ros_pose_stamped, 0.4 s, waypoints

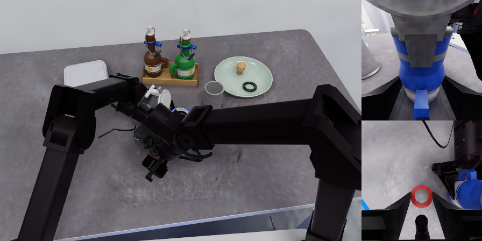R 258 40 61, 27 36 -89, 81 -59 0, 49. L 356 -24 33, -45 -84 -30, -88 47 0, 74. Camera -117 14 717, 60 -6 -80, -10 -100 0
right_pose: {position: {x: 0.2580, y: 0.0401, z: 0.0614}, orientation: {x: -0.868, y: -0.439, z: -0.206, w: 0.104}}
right_gripper: {position: 0.0489}
left_pose: {position: {x: 0.3557, y: -0.0245, z: 0.0335}, orientation: {x: 0.415, y: -0.691, z: 0.305, w: 0.508}}
left_gripper: {position: 0.0740}

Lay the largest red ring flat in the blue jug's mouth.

right_pose: {position: {x: 0.2866, y: 0.0121, z: 0.1458}, orientation: {x: -0.886, y: -0.434, z: -0.146, w: 0.072}}
right_gripper: {position: 0.0424}
left_pose: {position: {x: 0.3559, y: -0.0242, z: 0.0337}, orientation: {x: 0.415, y: -0.690, z: 0.305, w: 0.508}}
left_gripper: {position: 0.0324}
